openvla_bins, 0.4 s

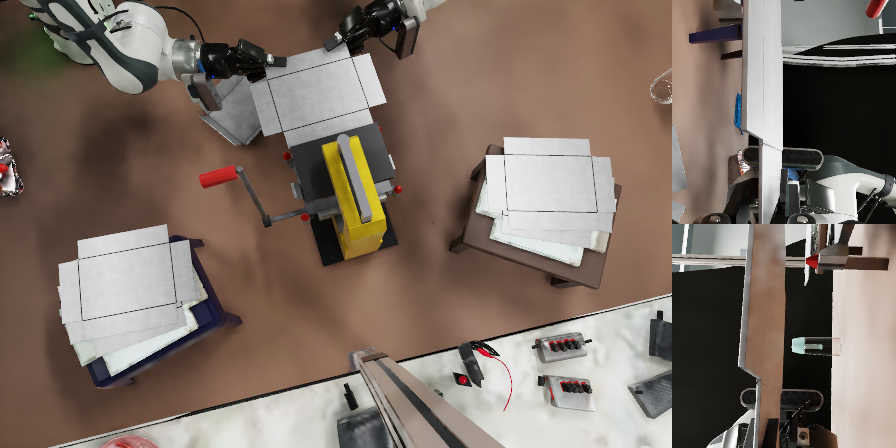R -120 -350 962, 100 4 -4, 3 24 97, 3. L -12 -385 972, -82 55 -12, -1 -22 -97, 24. Camera 1078, 0 -21 -98

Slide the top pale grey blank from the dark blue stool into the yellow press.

128 128 128 127 128 128 0 128 128 128 127 128 128 62
